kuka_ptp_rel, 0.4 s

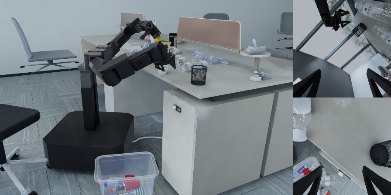R joints -89 59 59 -71 -94 62 81, 498 -345 827, 42 46 -78, 90 -32 29, 71. L joints -44 -130 74 113 -10 -7 16, 385 49 994, 38 -91 -16, 58 37 -73, 81. Camera 524 -1827 1184, -10 93 -34, 99 11 0

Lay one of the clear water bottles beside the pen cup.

R: PTP_REL {A1 -5.40, A2 -5.29, A3 5.88, A4 2.05, A5 -1.65, A6 -4.11, A7 0.74}
R: GRIP(71.1)
L: GRIP(82.9)
